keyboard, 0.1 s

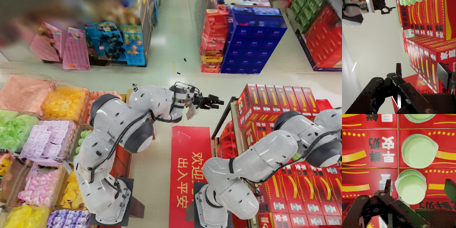R 923 1008 348, 1 100 -1, 5 1 100, 80. L 287 882 579, 97 23 -7, -22 96 17, 58. Camera 1321, 1 86 51, 100 -1 0

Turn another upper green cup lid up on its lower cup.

R> d10 f1 s1 L> d7 f2 s2
